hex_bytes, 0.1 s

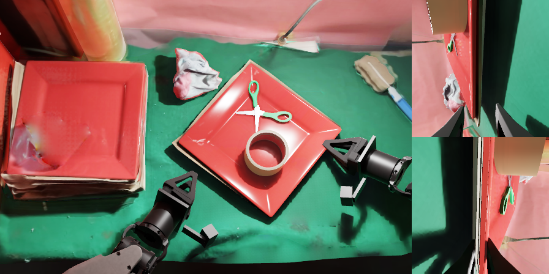R 266 922 311, -76 39 52, -32 -92 23, 11. L -31 908 229, 47 40 79, -24 92 -32, 31. Camera 946, 0 94 34, 100 0 0

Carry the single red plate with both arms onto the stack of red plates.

800800800800800800FFF7E17EA85182881180CA82
